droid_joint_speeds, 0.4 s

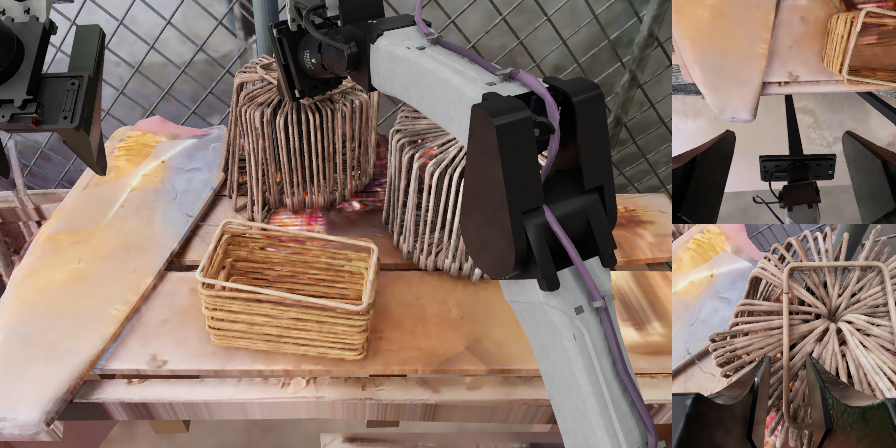R joints 25 138 131 -17 -13 -5, 592 88 207, 71 58 -39, 63 -78 0, 29. L joints 11 85 107 -86 7 9, 275 268 300, 44 -3 -90, 0 -100 4, 87. Camera -84 0 559, 73 3 -68, 2 -100 -2

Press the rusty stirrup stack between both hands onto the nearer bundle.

[-0.05, -0.46, -0.25, -0.26, -0.05, 0.09, 0.65, 0.06, 0.06, -0.33, 0.31, 0.22, 0.02, 0.11]
